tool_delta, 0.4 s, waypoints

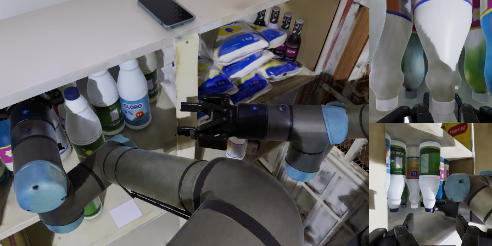R -4 505 470, -99 7 12, -12 -1 -99, 65. L -350 469 542, -42 5 91, -91 -1 -42, 36. Camera 712, 0 74 67, 100 0 0

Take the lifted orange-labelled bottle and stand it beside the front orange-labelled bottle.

R500500500500500500501 L501501501500500499464
